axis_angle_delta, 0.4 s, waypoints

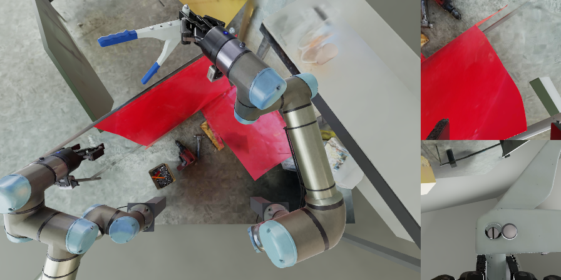R 682 66 1160, 77 61 -19, -53 78 34, 19. L 373 460 880, 48 0 -88, -1 100 -1, 88. Camera 290 11 1568, 15 -2 -99, 0 -100 2

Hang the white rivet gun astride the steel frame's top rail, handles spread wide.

right position: 0.1 1.3 -1.2; rotation: 0.71 0.36 0.61 1.0; gripper: 0.0
left position: 1.1 -0.5 0.9; rotation: -0.17 -0.76 0.63 2.5
